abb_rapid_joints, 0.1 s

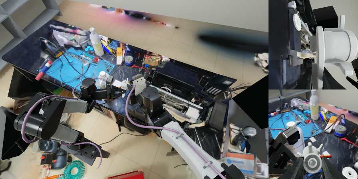R joints 53 109 79 13 -2 1, 338 161 245, 53 80 -28, 82 -57 -4, 23. L joints 8 89 21 54 62 -68, 330 208 155, 57 -81 -11, -7 -18 98, 11. Camera 48 8 783, 45 21 -87, 43 -90 0
T_ROB_R: MoveAbsJ [53.4,109.0,79.5,13.1,-2.4,1.4], vmax, fine, tool0;
T_ROB_R: g_MoveTo 22.6;
T_ROB_L: MoveAbsJ [8.4,88.6,21.2,53.6,62.4,-68.3], vmax, fine, tool0;
T_ROB_L: g_MoveTo 11.4;

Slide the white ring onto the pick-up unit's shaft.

T_ROB_R: MoveAbsJ [53.8,112.6,85.6,10.5,-2.0,1.6], vmax, fine, tool0;
T_ROB_R: g_MoveTo 16.1;
T_ROB_L: g_MoveTo 0.0;
